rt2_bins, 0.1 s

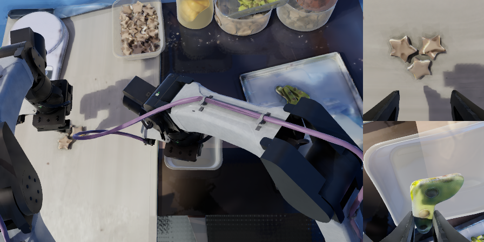R 288 2 85, 9 -14 -99, 92 -36 14, 17. L 392 274 93, 1 -2 -100, 99 -10 2, 48. Camera -1 8 860, 41 1 -91, -14 -99 -8

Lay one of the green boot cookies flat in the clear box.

0 128 128 128 128 128 128 214 128 128 128 128 129 128 120
